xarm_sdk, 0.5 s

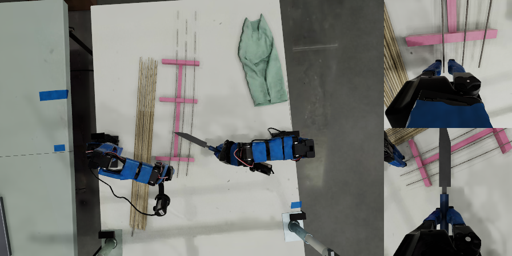R -8 -76 112, -1 34 -94, 88 -44 -17, 15. L -84 98 39, -5 -16 -99, -13 -98 16, 17. Camera 27 24 809, 6 -1 -100, -2 -100 1
right.set_servo_cartesian([-7.6, -76.4, 111.9, -169.7, -17.3, 60.6])
right.set_gripper_position(107)
left.set_servo_cartesian([-83.6, 97.8, 39.5, 170.7, 1.5, -7.6])
left.set_gripper_position(123)

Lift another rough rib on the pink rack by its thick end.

right.set_servo_cartesian([-7.6, -76.3, 112.1, -169.6, -17.3, 60.6])
right.set_gripper_position(0)
left.set_servo_cartesian([-83.1, 91.9, 26.5, 171.2, 1.4, -7.6])
left.set_gripper_position(59)
